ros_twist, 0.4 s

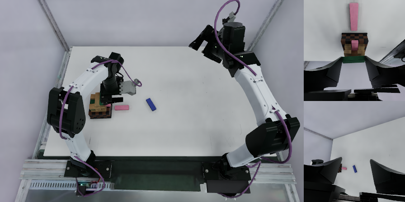R 444 -175 327, 84 29 -46, 0 -85 -53, 92. L 321 247 120, 2 4 -100, -100 -9 -2, 73. Camera -157 15 945, 49 1 -87, 2 -100 -1

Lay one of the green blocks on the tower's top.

right_twist: {linear: {x: 0.000, y: 0.000, z: 0.000}, angular: {x: 0.00, y: 0.00, z: 0.00}}
right_gripper: {position: 0.092}
left_twist: {linear: {x: -0.002, y: -0.001, z: 0.000}, angular: {x: 0.00, y: 0.01, z: 0.00}}
left_gripper: {position: 0.060}
